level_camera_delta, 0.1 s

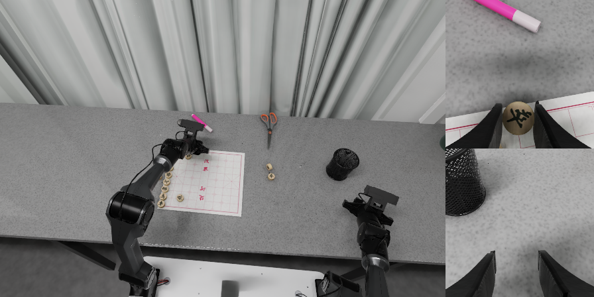R 480 826 343, 33 65 69, 90 -1 -43, 36. L -103 850 598, 19 79 59, 95 0 -30, 25. Camera 905, 0 82 57, 100 0 0

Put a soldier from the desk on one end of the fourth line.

R500500500500500500499 L500512500499500500494
